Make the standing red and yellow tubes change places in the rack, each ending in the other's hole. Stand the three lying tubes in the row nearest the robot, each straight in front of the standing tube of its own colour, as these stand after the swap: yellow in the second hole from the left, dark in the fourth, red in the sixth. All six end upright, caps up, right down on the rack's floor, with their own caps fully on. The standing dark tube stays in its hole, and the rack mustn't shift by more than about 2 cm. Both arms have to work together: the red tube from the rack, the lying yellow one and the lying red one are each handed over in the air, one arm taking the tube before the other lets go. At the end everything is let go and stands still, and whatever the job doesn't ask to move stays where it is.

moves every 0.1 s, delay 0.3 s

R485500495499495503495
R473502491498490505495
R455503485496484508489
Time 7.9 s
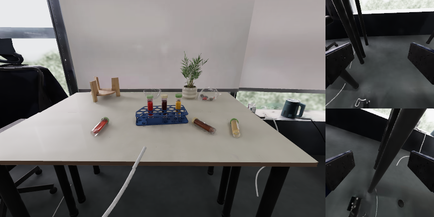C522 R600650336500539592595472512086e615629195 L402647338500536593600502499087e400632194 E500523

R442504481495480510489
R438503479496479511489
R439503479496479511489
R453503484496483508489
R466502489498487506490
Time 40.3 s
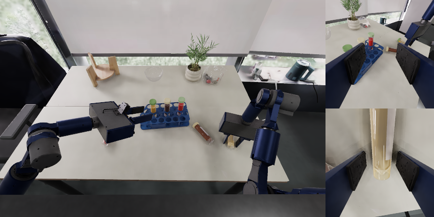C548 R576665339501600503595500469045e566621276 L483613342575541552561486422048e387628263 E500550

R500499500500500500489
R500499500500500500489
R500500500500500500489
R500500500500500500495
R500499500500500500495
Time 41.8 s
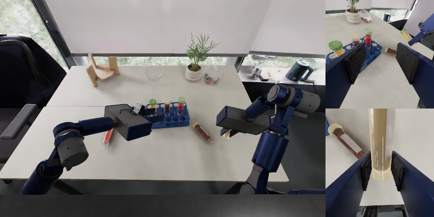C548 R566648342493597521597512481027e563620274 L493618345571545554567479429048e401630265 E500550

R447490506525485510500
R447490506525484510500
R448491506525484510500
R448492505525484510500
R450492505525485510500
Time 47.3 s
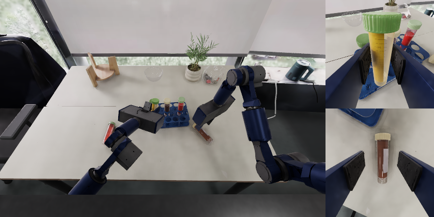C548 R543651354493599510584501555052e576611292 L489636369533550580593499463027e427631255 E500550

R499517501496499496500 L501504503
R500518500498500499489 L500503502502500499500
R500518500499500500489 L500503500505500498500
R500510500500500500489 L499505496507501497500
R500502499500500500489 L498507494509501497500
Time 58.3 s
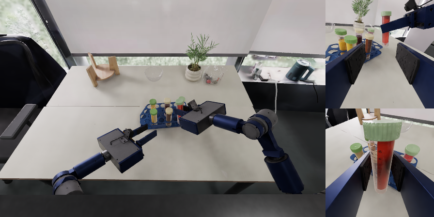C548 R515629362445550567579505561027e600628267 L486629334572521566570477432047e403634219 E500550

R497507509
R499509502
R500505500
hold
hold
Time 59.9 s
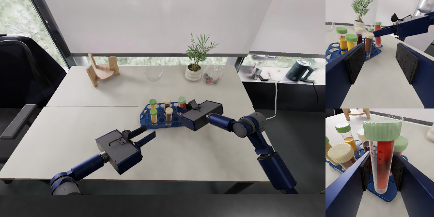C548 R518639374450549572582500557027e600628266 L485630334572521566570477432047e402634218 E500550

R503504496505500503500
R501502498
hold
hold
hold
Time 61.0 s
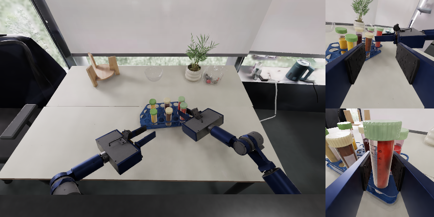C548 R520645372446532578582500557027e607630256 L485630334572521566570477432047e402634218 E500550

R500503500500500500520
R500500500500500501520
R500499500500500501508
hold
hold
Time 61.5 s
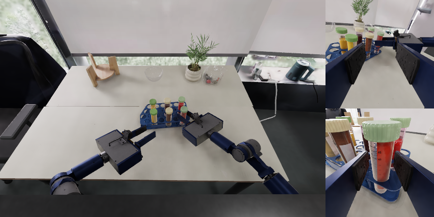C548 R520648371445528579582501557043e609630254 L485630334572521566570477432047e402634218 E500550

hold
R508496489
R516492478
R523489466
R527487460
R524490465
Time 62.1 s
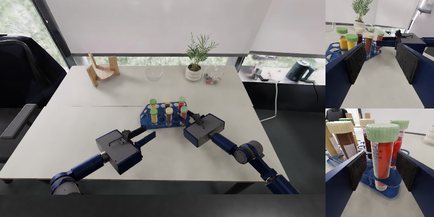C548 R521648369445528579582500557046e611630253 L485630334572521566570477432047e402634218 E500550

R519492472
R510495485
R502499495
hold
hold
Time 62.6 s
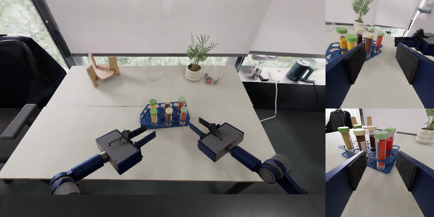C548 R533641352445528579582500557046e623627237 L485630334572521566569477432047e402634218 E500550

hold
hold
hold
hold
hold
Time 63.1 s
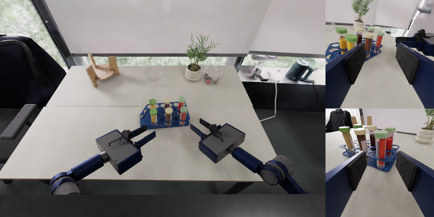C548 R533641351445528579582500557046e624627236 L485630334572521566570477432047e402634218 E500550

hold
hold
hold
hold
hold
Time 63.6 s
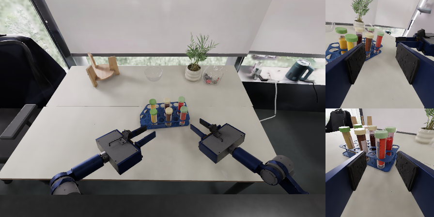C548 R533641351445528579582500557046e624627236 L485630334572521566570477432047e402634218 E500550

hold
hold
hold
hold
hold
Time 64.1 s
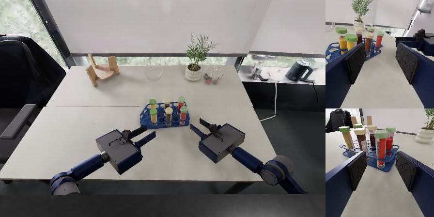C548 R533641351445528579582500557046e624627236 L485630334572521566570477432047e402634218 E500550

done
